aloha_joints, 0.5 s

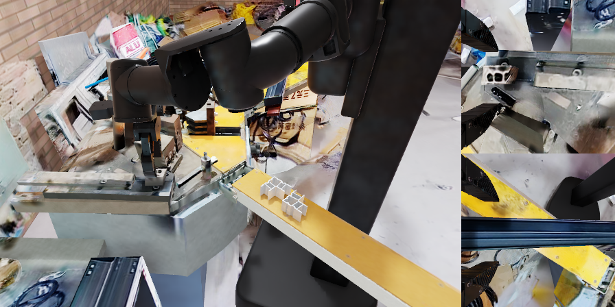R joints -77 -97 101 -61 -21 -49 78, 227 -613 144, -6 32 -94, 99 12 -2, 95. L joints 105 102 92 -97 155 44 66, 371 391 92, 1 0 -100, 39 -92 1, 83. Camera -61 952 643, 28 -75 -60, -94 -35 1
[1.841, 1.786, 1.608, -1.695, 2.712, 0.770, 1.145, 0.79, -1.337, -1.695, 1.754, -1.062, -0.359, -0.861, 1.358, 0.91]

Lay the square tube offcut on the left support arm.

[1.864, 1.797, 1.592, -1.682, 2.671, 0.750, 1.102, 0.63, -1.337, -1.695, 1.754, -1.062, -0.359, -0.861, 1.358, 0.90]
